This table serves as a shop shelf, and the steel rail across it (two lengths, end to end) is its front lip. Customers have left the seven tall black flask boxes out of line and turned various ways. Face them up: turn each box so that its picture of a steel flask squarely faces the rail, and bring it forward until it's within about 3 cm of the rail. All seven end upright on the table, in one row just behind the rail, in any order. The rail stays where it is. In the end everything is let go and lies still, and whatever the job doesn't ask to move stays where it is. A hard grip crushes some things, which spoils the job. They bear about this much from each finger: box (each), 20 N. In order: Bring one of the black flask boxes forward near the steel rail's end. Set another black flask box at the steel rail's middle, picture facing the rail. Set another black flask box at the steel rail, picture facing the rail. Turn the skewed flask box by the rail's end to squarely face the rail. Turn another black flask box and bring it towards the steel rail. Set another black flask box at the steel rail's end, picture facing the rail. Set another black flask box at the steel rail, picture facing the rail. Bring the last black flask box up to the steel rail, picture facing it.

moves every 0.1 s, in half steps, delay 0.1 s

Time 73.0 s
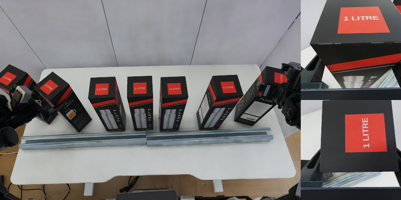C561 R608655349524563574595500469096 L411659345559527576579501439096

R505502514 L513500515
R505502514 L511500513
R502500510 L508500508
R500500504 L506500504
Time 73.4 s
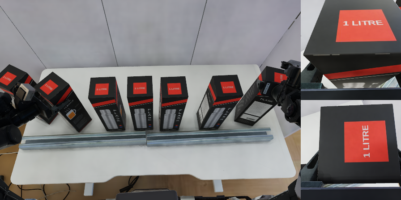C561 R609656351524563574595500469096 L413660347559527576579501439096

L504500502
L504500500
hold
L504498500
hold
